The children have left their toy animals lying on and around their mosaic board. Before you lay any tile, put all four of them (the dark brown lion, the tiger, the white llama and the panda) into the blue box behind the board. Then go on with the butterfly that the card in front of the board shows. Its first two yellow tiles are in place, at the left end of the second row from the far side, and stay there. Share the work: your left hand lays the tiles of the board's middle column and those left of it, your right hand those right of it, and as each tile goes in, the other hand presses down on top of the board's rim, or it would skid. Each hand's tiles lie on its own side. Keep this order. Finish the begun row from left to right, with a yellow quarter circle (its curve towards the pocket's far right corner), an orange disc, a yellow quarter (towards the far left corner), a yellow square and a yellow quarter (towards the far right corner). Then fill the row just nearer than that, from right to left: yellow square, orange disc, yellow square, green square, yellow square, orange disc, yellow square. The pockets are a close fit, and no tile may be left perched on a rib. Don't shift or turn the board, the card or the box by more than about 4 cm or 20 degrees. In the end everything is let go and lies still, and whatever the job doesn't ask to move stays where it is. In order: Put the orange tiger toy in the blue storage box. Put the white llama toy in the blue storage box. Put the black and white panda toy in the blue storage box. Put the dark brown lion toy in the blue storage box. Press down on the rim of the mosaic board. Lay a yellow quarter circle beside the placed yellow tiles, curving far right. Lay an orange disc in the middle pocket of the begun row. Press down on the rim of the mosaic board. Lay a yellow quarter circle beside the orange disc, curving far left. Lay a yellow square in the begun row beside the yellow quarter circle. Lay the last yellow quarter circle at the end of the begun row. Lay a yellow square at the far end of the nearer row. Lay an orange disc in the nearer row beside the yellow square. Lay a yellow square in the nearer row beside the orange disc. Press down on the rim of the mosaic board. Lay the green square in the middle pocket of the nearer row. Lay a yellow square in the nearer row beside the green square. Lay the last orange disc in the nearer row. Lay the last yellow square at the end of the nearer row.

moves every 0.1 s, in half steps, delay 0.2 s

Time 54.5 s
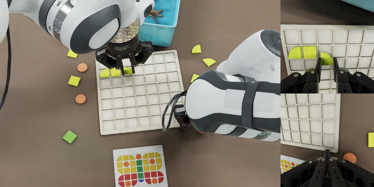C562 R524714336464593497593536510000e589579259 L492711372507600500599493513023e415589295

R494518500
R494518500 L496500498
R494518500
R494518500
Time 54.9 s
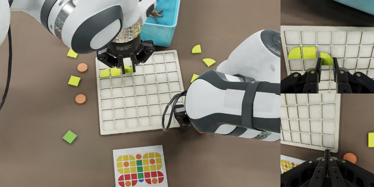C562 R524714336464593497593536510000e589579259 L492710372506600500599494514023e415589295

R494518500
R494518500
R494518500 L500502500
R494518500 L500504500
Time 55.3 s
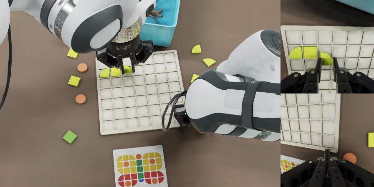C562 R524714336464593497593536510000e589579259 L491710372505600500599495514023e415589295

R494518500 L500508500
R494518500 L500514502
R494518500 L500520502
R494518500 L500524502
R494518500 L502524502
R494518500 L504522502
R494518500 L506516504
R494518500 L508512503
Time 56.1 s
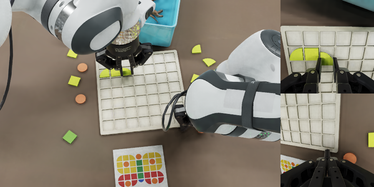C562 R524714336464593497593536510000e589579259 L490713372504600499599496513023e415590296

R494518500 L508508503
R494518500 L508508505
R494518500 L506508506
R494518500 L506508506
R494518500 L506508504
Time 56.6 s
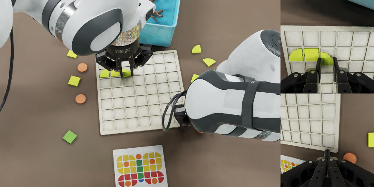C562 R523714336464593497593536510000e589579259 L491713372504600499599496513023e415590297

R494518500 L504508500
R494518500 L502508498
R494518500 L500508498
R494518500 L500508496
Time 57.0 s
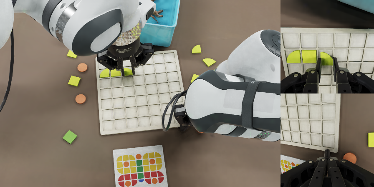C562 R523714336464593497593536510000e589579259 L491713372505600500599495513023e415590297

R494518500 L498508496
R494518500 L498508496
R494518500 L498506496
R494518500 L498506496
R494518500 L498506496
R494518500 L492506499
R494518500 L486506499
R494518500 L480506502
R494518500 L474506502
R494518500 L474506502
R494518500 L474506502
R494518500 L474506506
R494518500 L475504510
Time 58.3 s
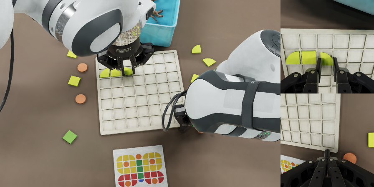C562 R523714336464593497593536510000e589579259 L491714373506600501599494514023e415590297

R494518500 L477502514
R494518500 L479500518
R494518500 L479500516
R494518500 L481500514
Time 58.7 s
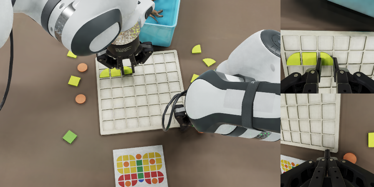C562 R523714336464593497593536510000e589579260 L491714374506600501599494514023e415590297

R496518500 L487500507
R496518500 L490502499
R496518500 L490502499
R496518500 L490502499
R496518500 L490502499
R496518500 L490502499
R496518500 L490502499
R496518500 L490502499
R496518500 L490502499
R496518500 L490502499
R496518500 L490502499
R496518500 L490502499
R496518500 L490502499
R496518500 L490502499
R496518500 L490502499
